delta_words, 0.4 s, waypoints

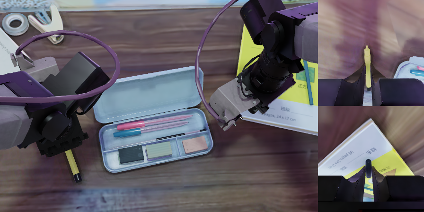R 252 677 341, 2 100 1, -63 1 78, 13. L -132 683 228, -13 93 33, 92 -1 39, 8. Camera 699, 6 91 41, 100 -6 0

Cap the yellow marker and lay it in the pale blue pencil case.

R left 5 up 15 near 5 tipnear 1 tipleft 1 close 13 L left 5 up 15 near 10 tipnear 2 close 8
